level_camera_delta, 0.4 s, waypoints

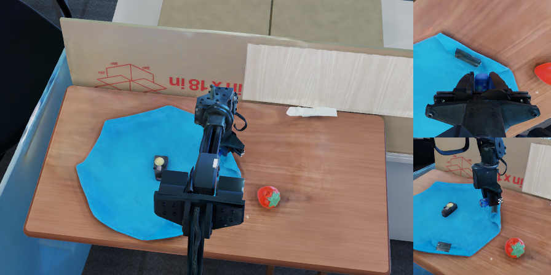R 29 902 532, 2 100 0, 73 -1 -68, 20. Camera 965, 0 85 52, 100 0 0

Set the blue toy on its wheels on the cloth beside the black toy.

R451502491500462500480
